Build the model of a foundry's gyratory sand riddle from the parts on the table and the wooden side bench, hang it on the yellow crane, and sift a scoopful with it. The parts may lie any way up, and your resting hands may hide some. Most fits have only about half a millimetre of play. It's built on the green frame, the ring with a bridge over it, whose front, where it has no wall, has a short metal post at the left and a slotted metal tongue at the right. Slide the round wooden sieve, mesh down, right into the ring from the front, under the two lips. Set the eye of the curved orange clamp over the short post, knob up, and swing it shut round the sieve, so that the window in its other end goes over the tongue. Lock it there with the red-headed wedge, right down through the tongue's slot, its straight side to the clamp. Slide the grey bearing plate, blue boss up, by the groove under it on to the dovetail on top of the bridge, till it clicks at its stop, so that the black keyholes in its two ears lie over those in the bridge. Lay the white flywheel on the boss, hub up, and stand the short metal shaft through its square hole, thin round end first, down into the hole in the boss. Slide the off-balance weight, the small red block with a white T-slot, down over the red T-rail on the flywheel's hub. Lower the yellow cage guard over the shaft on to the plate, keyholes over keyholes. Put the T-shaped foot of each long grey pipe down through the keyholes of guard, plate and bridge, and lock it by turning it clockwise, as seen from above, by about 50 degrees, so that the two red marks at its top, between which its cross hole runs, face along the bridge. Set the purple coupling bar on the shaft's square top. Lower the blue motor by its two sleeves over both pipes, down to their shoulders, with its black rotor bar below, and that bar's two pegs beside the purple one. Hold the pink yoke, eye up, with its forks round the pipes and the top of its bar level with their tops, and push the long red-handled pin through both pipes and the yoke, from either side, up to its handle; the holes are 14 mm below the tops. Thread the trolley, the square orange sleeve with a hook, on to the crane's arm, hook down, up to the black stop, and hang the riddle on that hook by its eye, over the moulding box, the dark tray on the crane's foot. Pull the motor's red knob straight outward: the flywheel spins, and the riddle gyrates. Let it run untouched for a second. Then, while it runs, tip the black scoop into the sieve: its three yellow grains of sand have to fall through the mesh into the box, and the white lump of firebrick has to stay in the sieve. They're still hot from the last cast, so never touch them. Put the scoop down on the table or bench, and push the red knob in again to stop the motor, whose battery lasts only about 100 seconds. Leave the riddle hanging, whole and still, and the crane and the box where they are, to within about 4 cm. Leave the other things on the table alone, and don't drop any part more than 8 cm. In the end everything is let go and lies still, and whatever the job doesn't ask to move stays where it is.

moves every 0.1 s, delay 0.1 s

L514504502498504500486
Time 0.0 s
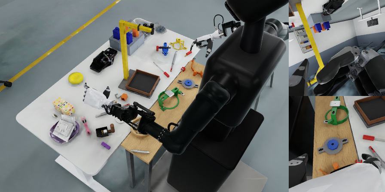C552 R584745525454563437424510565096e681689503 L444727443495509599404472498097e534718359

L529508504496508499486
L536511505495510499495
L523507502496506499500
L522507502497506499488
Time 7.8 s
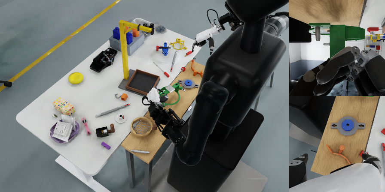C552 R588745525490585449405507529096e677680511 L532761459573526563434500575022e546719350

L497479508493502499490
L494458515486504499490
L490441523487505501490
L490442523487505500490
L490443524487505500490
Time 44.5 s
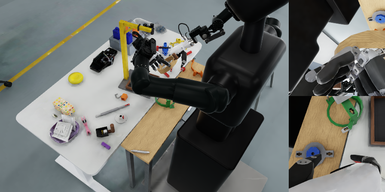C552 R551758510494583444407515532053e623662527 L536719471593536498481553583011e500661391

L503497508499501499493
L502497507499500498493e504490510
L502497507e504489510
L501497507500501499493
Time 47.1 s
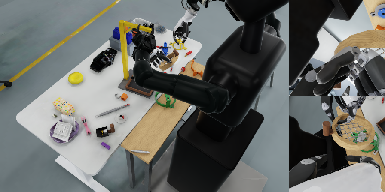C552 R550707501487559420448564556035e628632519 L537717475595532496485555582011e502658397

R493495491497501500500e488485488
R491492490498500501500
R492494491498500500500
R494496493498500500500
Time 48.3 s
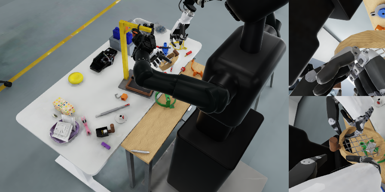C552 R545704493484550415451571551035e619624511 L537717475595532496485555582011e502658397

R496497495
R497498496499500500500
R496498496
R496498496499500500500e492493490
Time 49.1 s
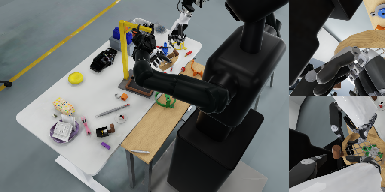C552 R543703490484548414452572549035e615621507 L537717475595532496485555582011e502658397

R499499498
R499499499
R499499499
R499498499
R499498499
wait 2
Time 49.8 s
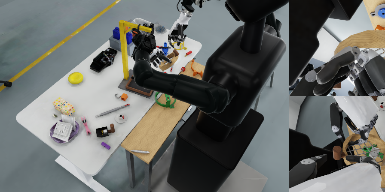C552 R543703490484548414452572549034e615621506 L537717475595532496485555582011e502658397

hold
R499502497499499500500
R499504495
R500505495
R501505496
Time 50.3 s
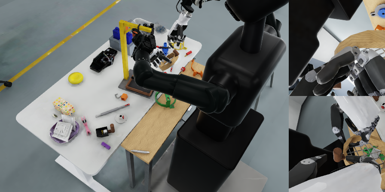C552 R542703489484547413451573548034e614621506 L537717475595532496485555582011e502658397

R500504496499499500500
R500504496
R500504496e496498495
R500504496e496497494
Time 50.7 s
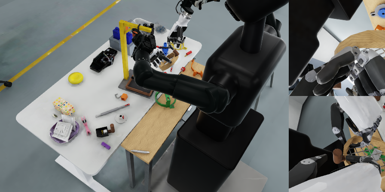C552 R542704487485546413450573547034e613621506 L537717475595532496485555582011e502658397

R500503495
R500503496
R501503497
R500503496
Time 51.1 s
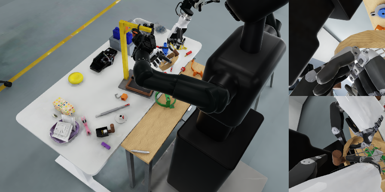C552 R542705485485546413450573547034e612621505 L537717475595532496485555582011e502658397

R500502496
R500502496
R499502496
R499502496
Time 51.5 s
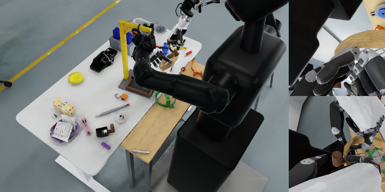C552 R542706484485546413450573547034e612620504 L537717475595532496485555582011e502658397

R500502497500500501467
R501501499500500500467
R501501500500500500487
R501501500500500500487
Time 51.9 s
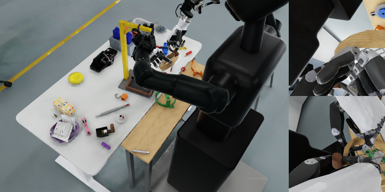C552 R541707483485546413450572547016e611620504 L537717475594532496485555582011e502658397

R501501500500500500487
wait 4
L500500500500500500519
L500500499500500500519
L493497500500500500512
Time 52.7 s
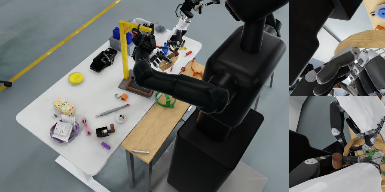C552 R542707483485546413450573547016e611620504 L537717475595532496485555582015e502658397

L487495500
L485495501
L491497500
L493498500e502492503
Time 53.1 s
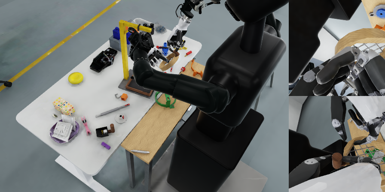C552 R542707483485546413450573547016e611620504 L533716475595532496485555582020e502658397

L493498500e502491504
L492499500
L493499500
L494498500
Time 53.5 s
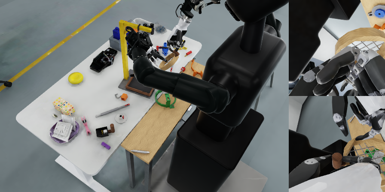C552 R542707483485546413450573547016e611620504 L530714476595532496485555582020e502655397

L493498500
L495499500
hold
Le502494502
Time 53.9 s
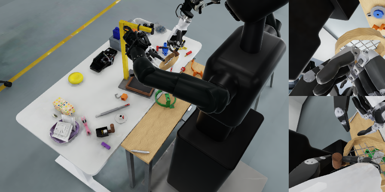C552 R542707483485546413450573547016e611620504 L528714476595532496485555582020e503655398

Le502494502
hold
hold
hold
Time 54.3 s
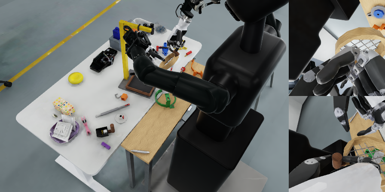C552 R542707483485546413450573547016e611620504 L528714476595532496485555582020e503654398

hold
hold
hold
hold
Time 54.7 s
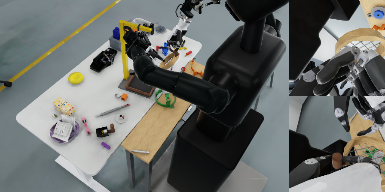C552 R542707483485546413450573547016e611620504 L528714476594532496485555582020e503654397

hold
L498497486503497501500
L495494471506494502500
L492494464506493503500
L493499464506493503500
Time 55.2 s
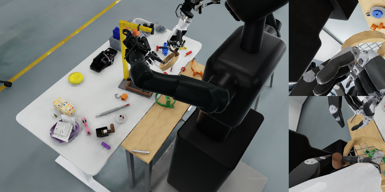C552 R542707483485546413450573547017e611620504 L527712469594534503479550584020e500652386

L493504463507493503500
L494507462507493503500
L494509463506493502500
L494510464506493502500
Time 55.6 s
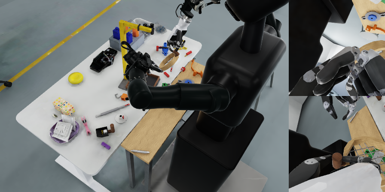C552 R542707483485546413450573547017e611620504 L523714455591538516468539586021e499651365

L494511464506492502500
L495513464506492502500
L495515465506493502500
L496515468505494502500
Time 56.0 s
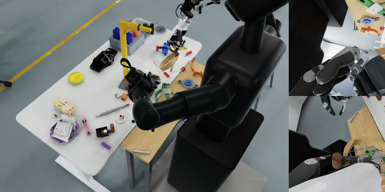C552 R542707483485546413450573547017e611620504 L521718441587540529458529586021e504652347

L498510479503495501500
L499510484502496500500
L499511485503497500500
L499512485502497500500
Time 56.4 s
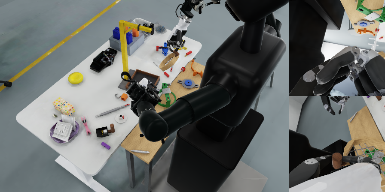C552 R542707483485546413450573547017e611620504 L519723433584540537452523585021e509652338

L499509488
L499507490501498500500
L498506492
L500506493501498501500
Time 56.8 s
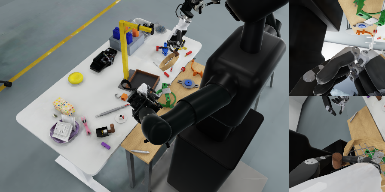C552 R542707483485546413450573547017e611620504 L519726429583539540449521584021e511652335

L499505494
L500505493
L499505493501499500500
L499503495
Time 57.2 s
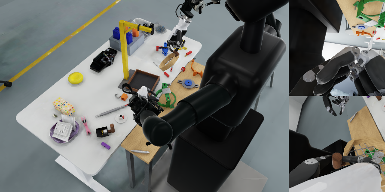C552 R542707483485546413450573547017e611620504 L518728427582540542448519583021e512652334

L499502497
hold
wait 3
R505501503500499501490
R510503506501498503490
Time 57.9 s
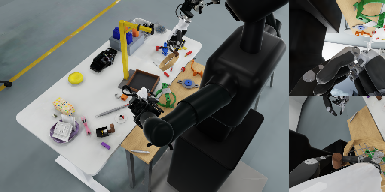C552 R542707484485547413449572547017e612620504 L518729426581539543447519583021e512652334

R512503507500498504490
R512502507500499504490
R512502507500499503490
R512502507500498503490
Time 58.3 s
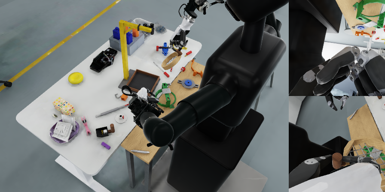C552 R547708486486547413445569547017e616621507 L518729426581539543447519583021e512652334

R511502507500498504490
R509502505500499503490
R509504504500499504490
R510507503500498505490
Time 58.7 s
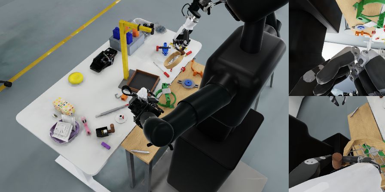C552 R551710489486547413440566546017e621622510 L518729426581539543447519583021e512652334

R511509502500498505490
R511509502500498505490
R511509502500497504490
R511510502500497504490
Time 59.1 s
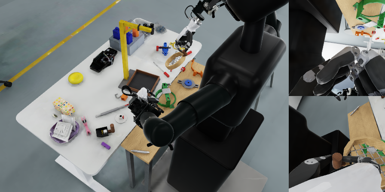C552 R555713490486547413434561544017e625624513 L518729426581539543447519583021e512652334

R510509502500498505490e514510511
R510509501500498505490e514511511
R510510500500498505490
R510511499500498505490
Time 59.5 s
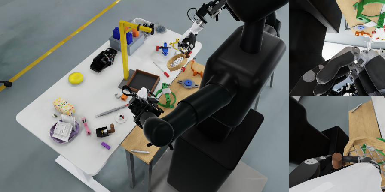C552 R559717491487548413428556542017e629627517 L518729426581539543447519583021e512652334

R510511500500498505490
R510511500500497505490
R510511500500497505490
R508509499500498503490
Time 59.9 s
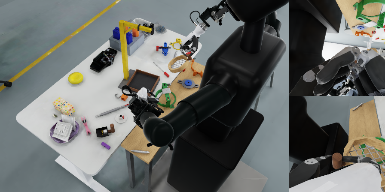C552 R563722491487548413422549539017e632631519 L518729426581539543447519583021e512652334

R507510498500498503490
R507511498500498505490
R509513498500498505490
R509513498500497505490
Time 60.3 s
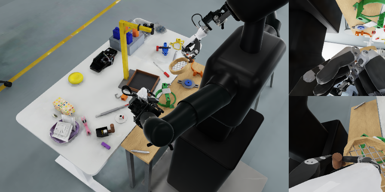C552 R566726491487548413418544537016e633634521 L518729426581539543447519583021e512652334

R509513497500497504490
R509513499501498504490
R507510499500498504490e506511505
R507510497500498504490e505513505
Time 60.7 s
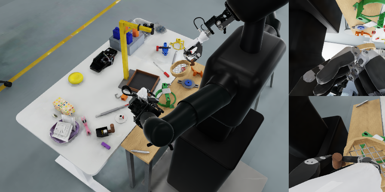C552 R569731491488548413414538533016e633638523 L518729426581539543447519583021e512652334

R506512498500498504490
R507513496500498504490
R507514496501497505490
R507513496501497505490
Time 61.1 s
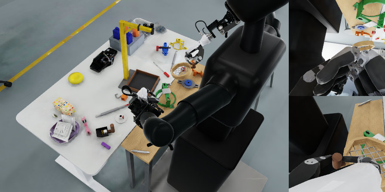C552 R571736490487548413410532531016e634643525 L518729426581539543447519583021e512652334

R507514496500497504490
R506512496500497504490
R505512495500497504490e505517504
R504512495500497504490e506518504
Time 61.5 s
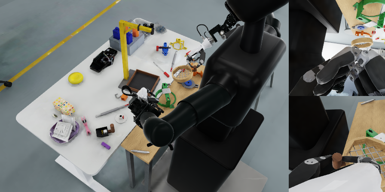C552 R573740488488549413407525527016e633649526 L518729426581539543447519583021e512652334

R508516497500499503490
R506515495501498504490
R505514493501497505490
R505513493500497505490e507520502
